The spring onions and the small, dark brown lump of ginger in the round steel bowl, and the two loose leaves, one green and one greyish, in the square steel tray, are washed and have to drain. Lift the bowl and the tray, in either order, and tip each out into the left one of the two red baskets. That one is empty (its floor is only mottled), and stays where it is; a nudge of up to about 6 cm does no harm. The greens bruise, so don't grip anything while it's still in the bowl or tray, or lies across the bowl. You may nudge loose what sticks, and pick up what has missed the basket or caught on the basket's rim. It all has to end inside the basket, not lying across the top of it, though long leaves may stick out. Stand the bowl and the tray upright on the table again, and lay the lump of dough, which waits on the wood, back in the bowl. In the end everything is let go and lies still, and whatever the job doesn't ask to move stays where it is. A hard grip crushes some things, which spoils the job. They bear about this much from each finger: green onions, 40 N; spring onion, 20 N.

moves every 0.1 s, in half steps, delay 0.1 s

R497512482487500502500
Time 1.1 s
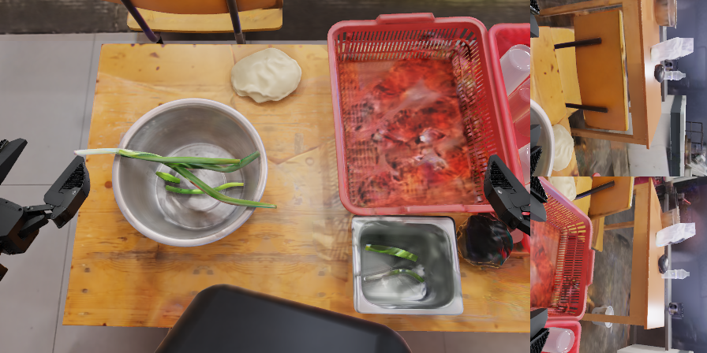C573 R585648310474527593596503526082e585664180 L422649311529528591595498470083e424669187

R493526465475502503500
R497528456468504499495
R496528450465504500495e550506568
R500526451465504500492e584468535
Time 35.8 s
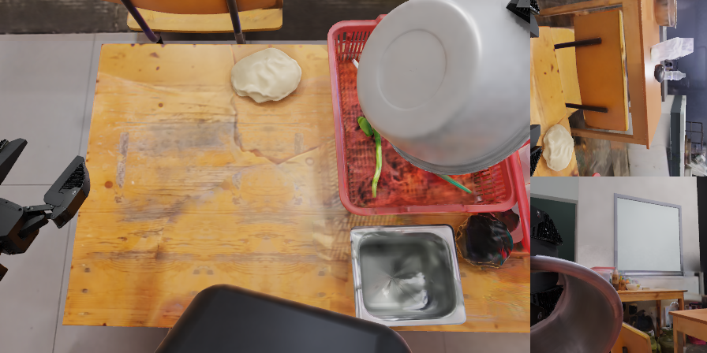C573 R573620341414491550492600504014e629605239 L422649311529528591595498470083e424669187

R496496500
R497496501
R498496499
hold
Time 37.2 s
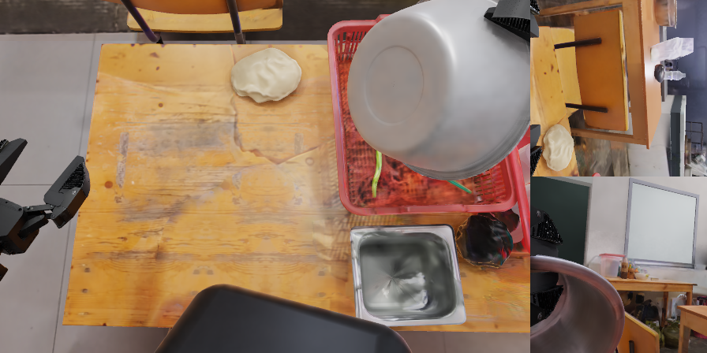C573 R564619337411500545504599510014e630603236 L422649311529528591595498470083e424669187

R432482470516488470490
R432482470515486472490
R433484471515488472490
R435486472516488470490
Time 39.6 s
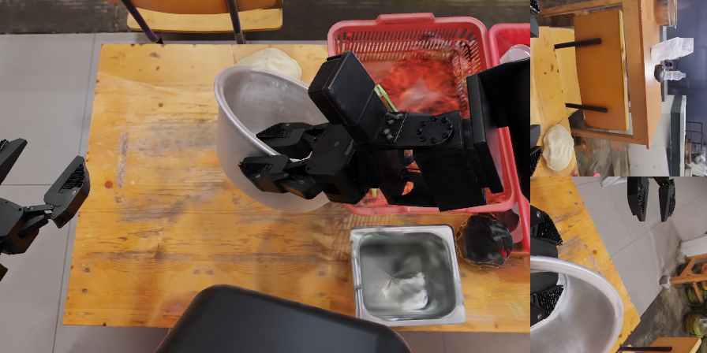C573 R491638299426562527543513589014e616593261 L422649311529528591595498470083e424669187

R449540473526482485490
R449540473526482485490
R450540474525482487490
R451542472525482487490
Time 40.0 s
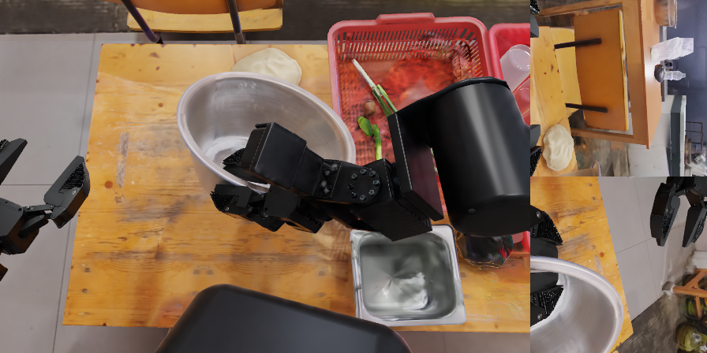C573 R480647293429565529532493595014e606593271 L422649311529528591595498470083e424669187

R452544475526484485490
R450542474526482485490
R455546477525482487490
R459550482525482490490
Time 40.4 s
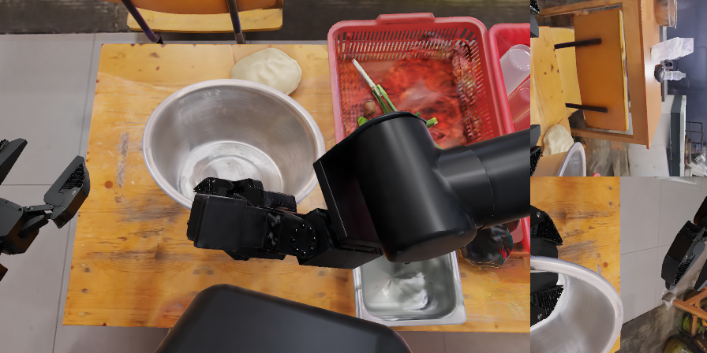C573 R471656286432567530517474595014e592594281 L422649311529528591595498470083e424669187

R466556483521482492490
R470560484518482494490e451518519
R479564489517484496490e467524512
R483566489514482500490
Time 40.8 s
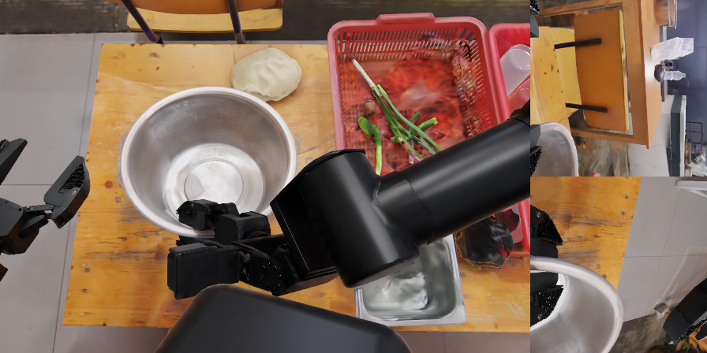C573 R464668282432567530502460592014e581597286 L422649311529528591595498470083e424669187

R484568488513482498490
R487566490510484499490
R489556491507486500490
R495546497506490501490
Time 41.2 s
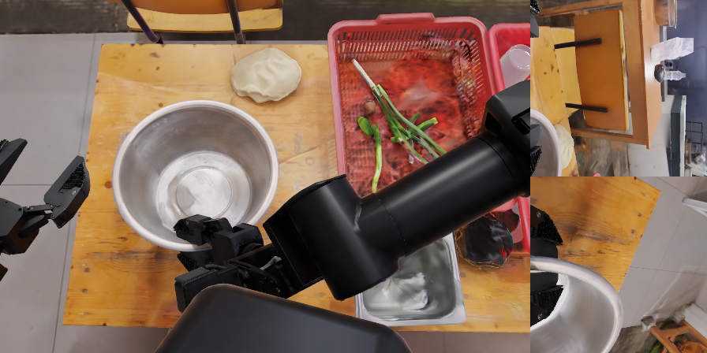C573 R461682279429565526489454588014e578604287 L422649311529528591595498470083e424669187

R492534497508492503490
R493528500506494501490
R493514500503496502490
R492510505503496502490
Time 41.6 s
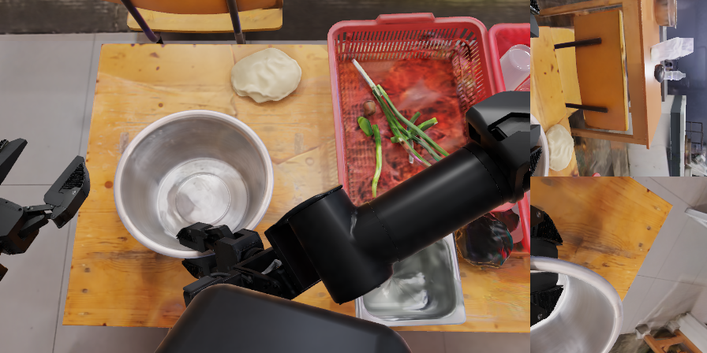C573 R461690277428565523484452586014e577608287 L422649311529528591595498470083e424669187

R492510505505496503490
R492510505506496501490
R494510501504496500490
R494512501e502520497
